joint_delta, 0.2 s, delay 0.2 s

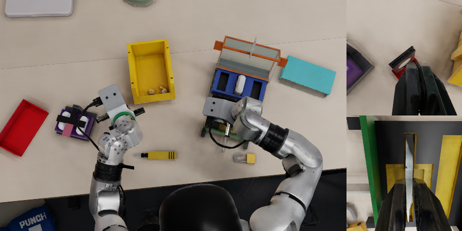R joints -62 -54 49 -9 8 75 61, 287 -158 32, 11 14 -98, 89 -45 3, 8. L joints -50 22 -10 2 -77 53 73, 388 140 66, 70 20 -69, 27 -96 -1, 0. Camera 92 33 930, 26 -5 -96, -18 -98 0

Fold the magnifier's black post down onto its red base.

R491491508486506510516492 L367563550712410612460500
